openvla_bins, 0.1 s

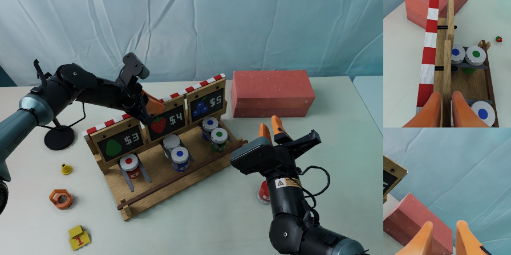R 162 -4 587, 0 -78 62, 70 -44 -56, 23. L -82 -53 698, 70 14 70, 50 61 -62, 13. Camera 746, 0 -60 -80

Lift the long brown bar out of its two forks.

128 128 128 128 128 128 61 124 127 120 128 127 129 35
